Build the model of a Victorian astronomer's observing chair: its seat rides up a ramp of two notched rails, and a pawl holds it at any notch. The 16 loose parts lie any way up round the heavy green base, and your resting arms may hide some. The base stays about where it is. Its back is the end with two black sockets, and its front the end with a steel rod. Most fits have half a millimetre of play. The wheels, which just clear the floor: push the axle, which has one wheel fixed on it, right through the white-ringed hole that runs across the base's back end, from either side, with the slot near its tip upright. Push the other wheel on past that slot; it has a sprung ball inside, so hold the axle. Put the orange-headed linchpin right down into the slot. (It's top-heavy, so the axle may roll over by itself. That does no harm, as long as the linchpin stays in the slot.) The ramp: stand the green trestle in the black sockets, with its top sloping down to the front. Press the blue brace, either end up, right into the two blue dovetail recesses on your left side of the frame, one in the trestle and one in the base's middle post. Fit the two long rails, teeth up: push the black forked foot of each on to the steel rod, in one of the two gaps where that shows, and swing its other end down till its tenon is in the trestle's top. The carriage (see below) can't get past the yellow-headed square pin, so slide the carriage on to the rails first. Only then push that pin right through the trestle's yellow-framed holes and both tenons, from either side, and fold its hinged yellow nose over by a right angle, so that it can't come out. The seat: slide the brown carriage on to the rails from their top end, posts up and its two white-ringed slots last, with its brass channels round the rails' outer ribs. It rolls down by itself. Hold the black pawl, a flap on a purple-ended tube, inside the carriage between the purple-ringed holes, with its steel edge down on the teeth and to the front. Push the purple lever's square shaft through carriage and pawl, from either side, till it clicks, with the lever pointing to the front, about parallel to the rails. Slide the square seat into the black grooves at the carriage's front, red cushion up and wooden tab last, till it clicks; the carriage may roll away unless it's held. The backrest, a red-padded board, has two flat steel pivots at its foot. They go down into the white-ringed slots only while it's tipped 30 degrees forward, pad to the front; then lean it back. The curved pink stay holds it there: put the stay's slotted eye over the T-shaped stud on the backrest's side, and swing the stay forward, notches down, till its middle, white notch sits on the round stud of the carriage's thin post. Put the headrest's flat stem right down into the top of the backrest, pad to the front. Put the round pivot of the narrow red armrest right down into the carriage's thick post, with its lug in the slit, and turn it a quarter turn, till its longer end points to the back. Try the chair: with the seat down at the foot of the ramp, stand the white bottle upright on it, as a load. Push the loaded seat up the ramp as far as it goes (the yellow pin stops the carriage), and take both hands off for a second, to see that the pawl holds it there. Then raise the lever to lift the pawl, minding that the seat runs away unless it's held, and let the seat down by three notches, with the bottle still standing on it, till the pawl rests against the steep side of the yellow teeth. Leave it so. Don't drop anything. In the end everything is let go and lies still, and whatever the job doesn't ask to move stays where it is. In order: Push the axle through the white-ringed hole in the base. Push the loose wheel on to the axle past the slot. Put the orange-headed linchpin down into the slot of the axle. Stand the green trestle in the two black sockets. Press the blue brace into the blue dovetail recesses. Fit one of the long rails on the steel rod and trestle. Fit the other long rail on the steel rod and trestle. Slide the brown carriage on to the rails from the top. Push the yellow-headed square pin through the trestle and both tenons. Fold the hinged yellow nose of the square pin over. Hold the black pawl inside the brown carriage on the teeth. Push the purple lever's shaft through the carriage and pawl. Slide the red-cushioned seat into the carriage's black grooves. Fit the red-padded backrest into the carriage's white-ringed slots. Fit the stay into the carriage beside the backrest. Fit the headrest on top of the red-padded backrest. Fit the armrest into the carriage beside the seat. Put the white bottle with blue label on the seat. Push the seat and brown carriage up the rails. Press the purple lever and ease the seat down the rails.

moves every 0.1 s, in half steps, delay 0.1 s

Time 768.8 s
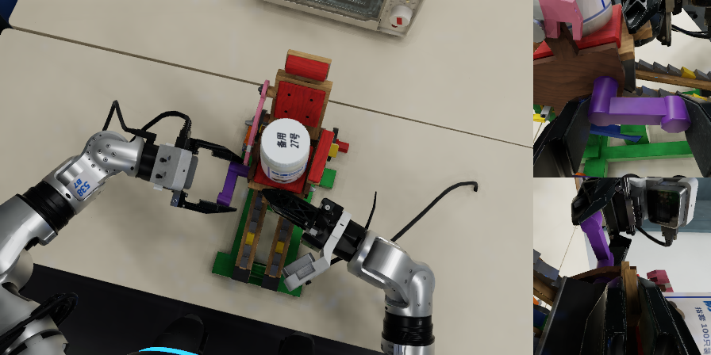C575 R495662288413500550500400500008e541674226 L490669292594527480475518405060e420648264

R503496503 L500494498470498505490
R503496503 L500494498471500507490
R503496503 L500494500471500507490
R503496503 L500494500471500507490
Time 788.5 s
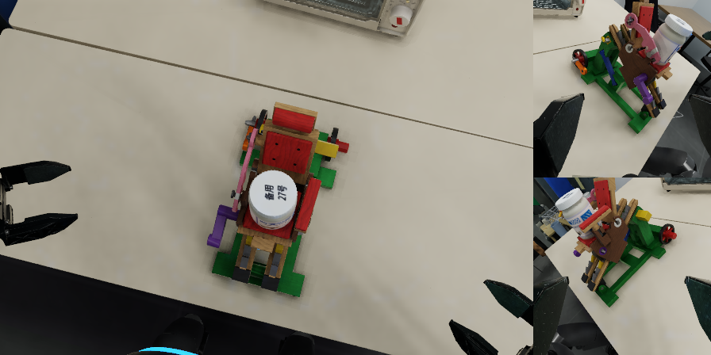C575 R555648254431524569570547554081e557641191 L440647285593524528536455418077e404629227

R508494500 L498508500
R508494500 L496506501
R509496502 L498506498
R509496502 L498506498
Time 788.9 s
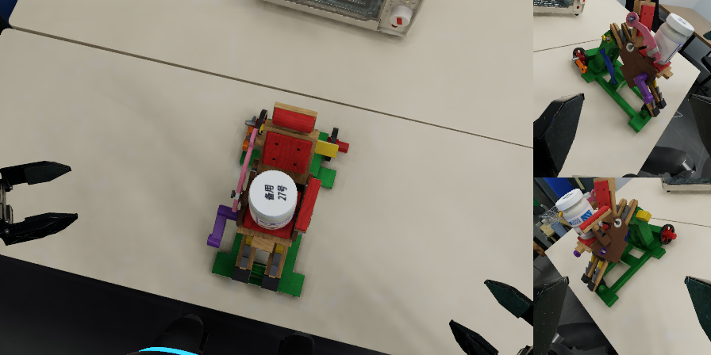C575 R555648254432524569570547554081e557641191 L440647285593524528536454419077e404629227

R508496500 L498506498
R508496500 L498506498
R508494500 L500506498
R509494502 L498506500
R509496502 L498506500
R508496500 L498506500
R508496500 L498506498
R508494500 L498506498
R508494500
R508494500
R508496500
R508494500
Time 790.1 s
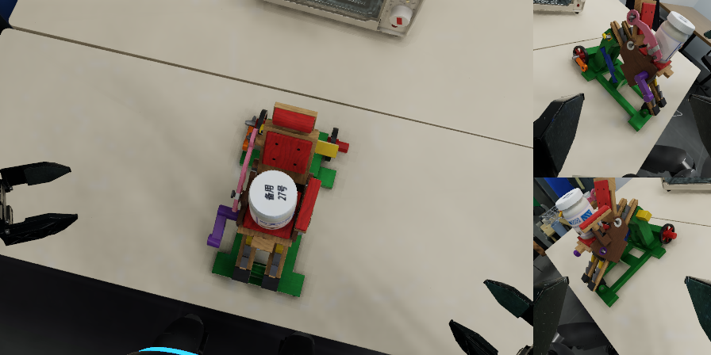C575 R555648254432524569570546554081e557641191 L440648285593525527536454419077e404629227

R506496501
R506498501
R506498501
R506498501
R506498501
R504498501
R504498501
R504498501
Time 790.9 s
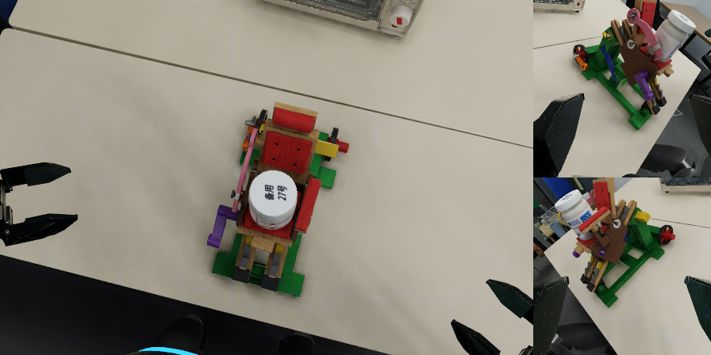C575 R555648255432524569571546553081e557640191 L440648285593525527536454419077e404629227

R504498501
R504498501
hold
hold
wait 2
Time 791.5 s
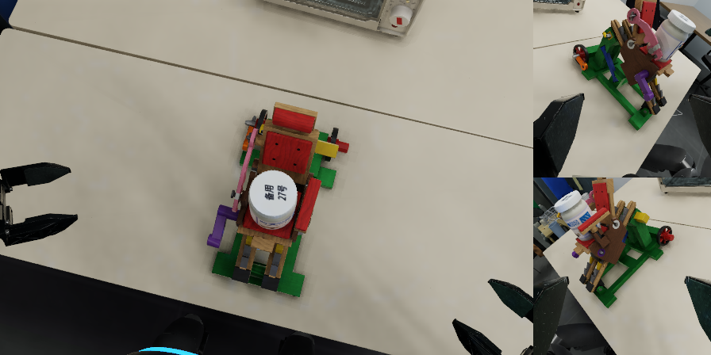C575 R555648255432524569571546553081e557640191 L440648285593525527536454419077e404629227

done
